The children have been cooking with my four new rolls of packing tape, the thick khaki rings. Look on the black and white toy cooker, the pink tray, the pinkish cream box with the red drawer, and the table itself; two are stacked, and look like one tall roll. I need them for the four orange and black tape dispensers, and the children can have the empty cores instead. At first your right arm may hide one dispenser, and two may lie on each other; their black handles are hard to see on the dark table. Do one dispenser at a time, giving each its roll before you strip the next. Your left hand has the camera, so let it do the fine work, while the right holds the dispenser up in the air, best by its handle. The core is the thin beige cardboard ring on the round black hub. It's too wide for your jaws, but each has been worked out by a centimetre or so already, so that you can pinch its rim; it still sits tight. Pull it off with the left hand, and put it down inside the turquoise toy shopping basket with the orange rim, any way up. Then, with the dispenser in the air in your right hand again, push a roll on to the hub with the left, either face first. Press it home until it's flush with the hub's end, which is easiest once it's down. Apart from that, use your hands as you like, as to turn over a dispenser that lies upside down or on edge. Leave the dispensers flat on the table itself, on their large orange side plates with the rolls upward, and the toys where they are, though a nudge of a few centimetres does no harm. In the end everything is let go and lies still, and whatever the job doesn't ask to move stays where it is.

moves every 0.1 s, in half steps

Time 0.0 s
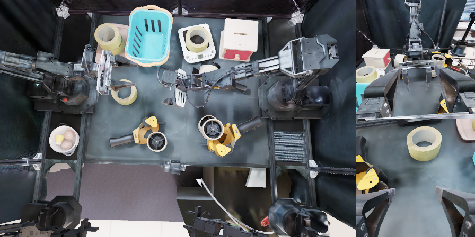C579 R483714317424565498493489401065 L465671322600497495495492400066

R514472498 L515514488520504511500
R528442497 L529530476540508525500
R557412489500498500500 L542540454566520536500
R575392480501496498500 L548546438579528541500
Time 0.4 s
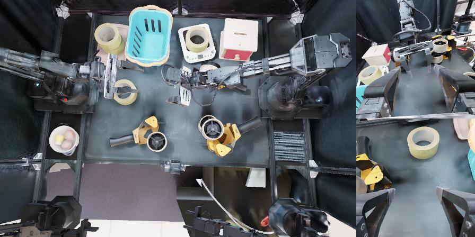C579 R490706317426567498493489401065 L469678317598516490486521403066

R608398469504494491500 L541550429585538541500
R629410455507492486500 L532550427581548541500
R590442466506494490500 L520526451548534526500
R542472480503496497500 L511502480519514509500
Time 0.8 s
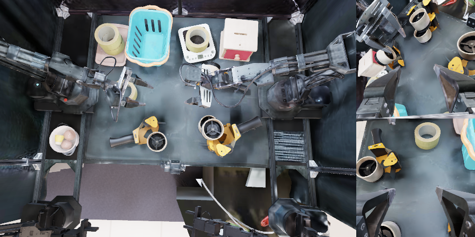C579 R507693312431572498495492400065 L473689307587544480457551426066

R511492495 L507486494
R503494497 L506480498
R501492496 L506478498
R499490496 L506480498
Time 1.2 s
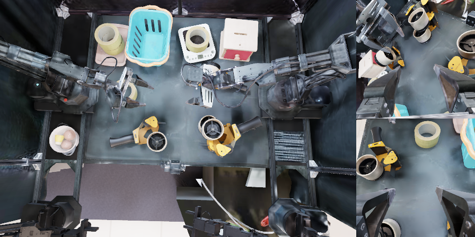C579 R508693312431572498495492400065 L474688307587545480456552427066

R499494496 L504484499
R499496496 L502490499
R499496496 L502492499
R498496494 L502492499
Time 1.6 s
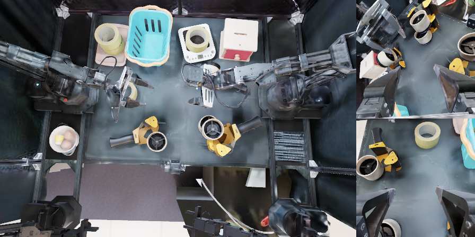C579 R508693311431572498495492400065 L474687307588544480457552426066

R499498498 L502496499
hold
hold
hold
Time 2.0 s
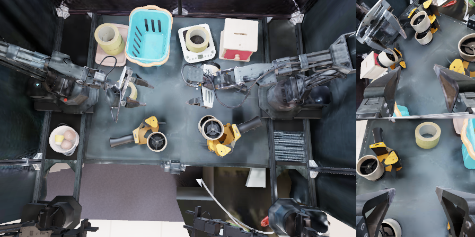C579 R508693311431572498495492400065 L474686307588543480457552426066

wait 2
R520492499503500497500 L499512482515512509500
R541484497505500495500 L500524463531526517500
R565478497508500492500 L496538437552546524500
R577480502510500491500 L490548422563560529500
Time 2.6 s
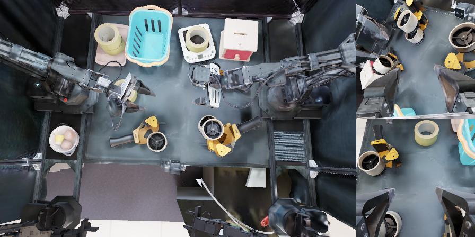C579 R515688311432574500495495400065 L474690299579556475440561448066

R568486505508502492500 L478550419566568530500
R551494505507502494500 L471550421566572530500
R528504505505502495500 L463546429563574529500
R515508502 L457544433561578527500
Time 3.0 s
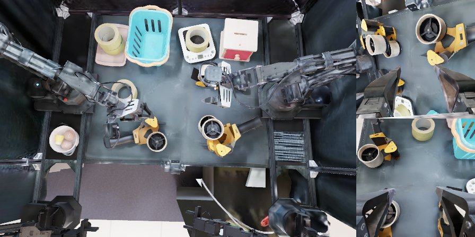C579 R522686311434575503494498400065 L469699285555579472419559507066

R507510502 L450538443557580528500
R504510501 L445536448555582529500
R502512499 L441528458551584530500
R502512499 L436524461549586530500
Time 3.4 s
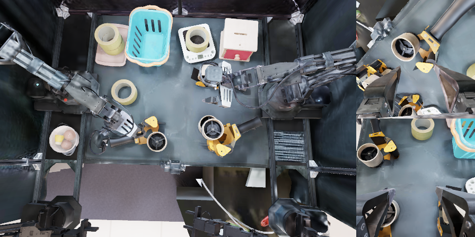C579 R523686312434575503494499400065 L461704277531592478427538557066

R502508499 L434516470546588531500
R500508500 L433510474544588532500
R500506500 L442526484534574528500
R500506500 L452542490528560526500
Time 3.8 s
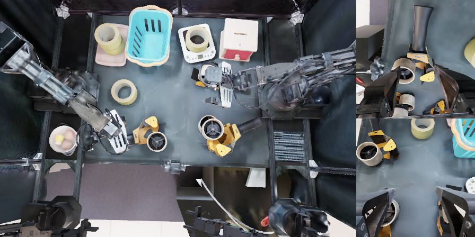C579 R523686312434575503494499400065 L450709272505600495468506594066

L470552498516534514500
L484554502508514508500
L489538507503504505500
L488522509503504505500
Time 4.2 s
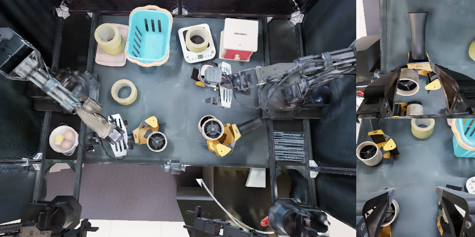C579 R523687311435576503494499400065 L449715270501600499476502597066

L486512510503504505500
L486508510
L488508509
L486508510
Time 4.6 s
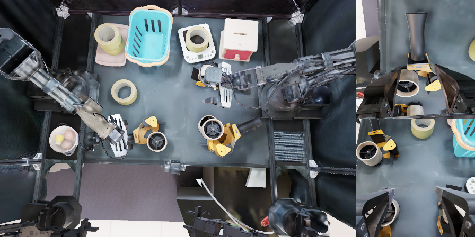C579 R523687311435576503494499400065 L448716271501600499477501597066

L490506509
L493502506
L495500503
hold
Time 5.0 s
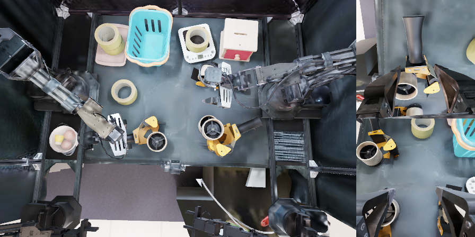C579 R523687311435576503494499400065 L447717272499600500478499598066

hold
hold
L502530499
L502562499499498498500
L504582499
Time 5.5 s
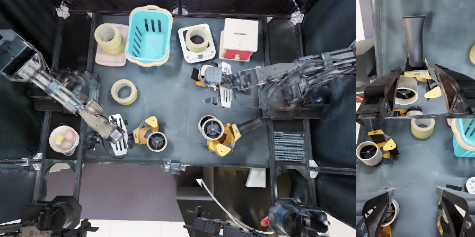C579 R523687311435576503494499400065 L447723272499600500478500598066

L502588499
L501578502
L500566500
L501540502
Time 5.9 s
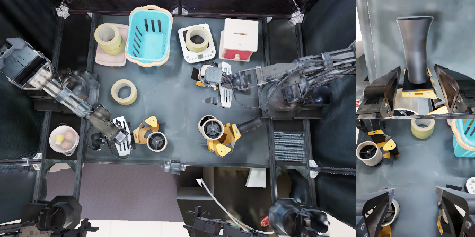C579 R523687311435576503494499400065 L447734272500600500478500598066

L501522502
L500508500
L499506502
L499506502501498502460
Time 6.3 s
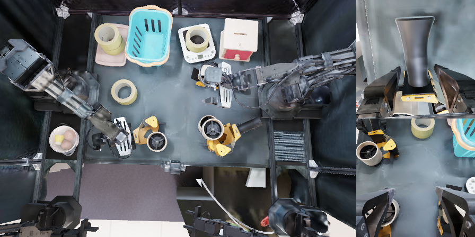C579 R523687311435576503494499400065 L447736272500600500478500598059

L499506502501498502460
L501504502500498500460
L500502500500498500460
L500502500500498500460
